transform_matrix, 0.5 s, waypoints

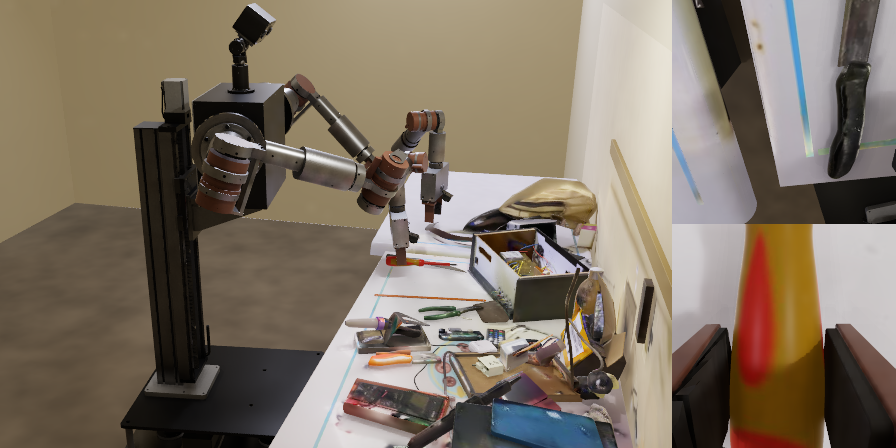R 505 47 57, 10 1 -100, 10 -99 0, 27. L 594 193 143, -1 -1 -100, -29 -96 1, 72. Base. Camera 533 -1905 869, -10 93 -34, 99 11 0
right matrix: 0.990 0.103 0.097 0.505 0.103 -0.995 0.005 0.047 0.097 0.005 -0.995 0.057; gripper: 0.027
left matrix: 0.958 -0.288 -0.009 0.594 -0.288 -0.958 -0.009 0.193 -0.006 0.011 -1.000 0.143; gripper: 0.072
base: 0.000 0.000 0.000

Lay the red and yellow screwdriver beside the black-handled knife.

right matrix: 0.991 0.100 0.090 0.505 0.100 -0.995 0.003 0.049 0.090 0.006 -0.996 0.054; gripper: 0.000
left matrix: 0.958 -0.288 -0.007 0.594 -0.288 -0.958 -0.013 0.193 -0.003 0.014 -1.000 0.143
